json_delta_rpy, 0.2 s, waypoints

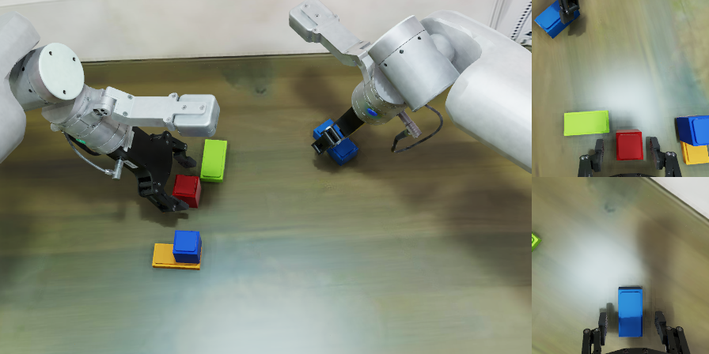R 560 -94 46, 25 18 -95, 57 -82 0, 58. L 500 127 42, -9 -50 -86, -98 18 0, 57. Camera 112 40 843, 44 -3 -90, -7 -100 0

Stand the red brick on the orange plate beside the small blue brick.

{"right": {"rotation": {"roll": 0.0, "pitch": -0.1, "yaw": 0.1}, "grip": 0.83}, "left": {"position": {"x": -2.5, "y": -0.9, "z": -10.2}, "rotation": {"roll": 0.4, "pitch": 0.0, "yaw": 0.1}, "grip": 0.83}}
